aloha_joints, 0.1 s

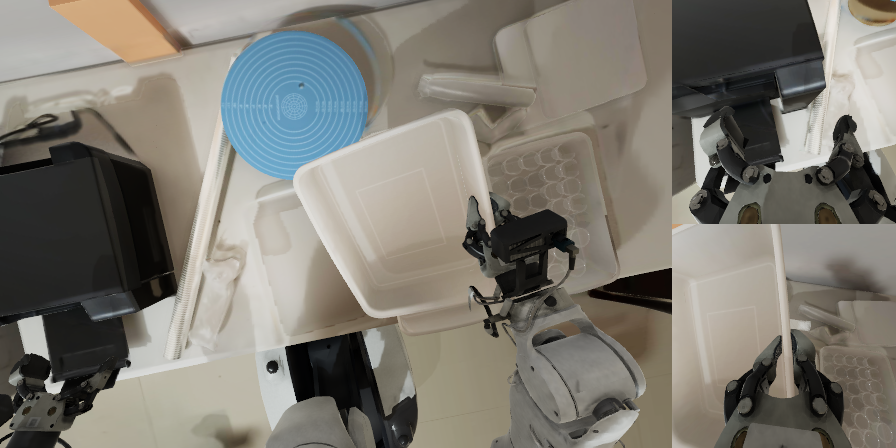R joints -96 -64 116 -129 -55 -9 56, 448 -376 269, 91 7 -42, 11 -99 7, 7. L joints 110 -80 -121 -133 52 -29 -61, 353 342 195, 77 -22 -60, -27 -96 0, 120. Camera 481 -164 710, -4 0 -100, -25 -97 0
[1.915, -1.389, -2.110, -2.318, 0.907, -0.507, -1.072, 1.00, -1.670, -1.120, 2.025, -2.251, -0.962, -0.160, 0.983, 0.06]

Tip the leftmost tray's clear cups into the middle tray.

[1.915, -1.389, -2.110, -2.318, 0.907, -0.507, -1.072, 1.00, -1.660, -1.140, 1.946, -2.279, -0.980, -0.080, 1.065, 0.00]
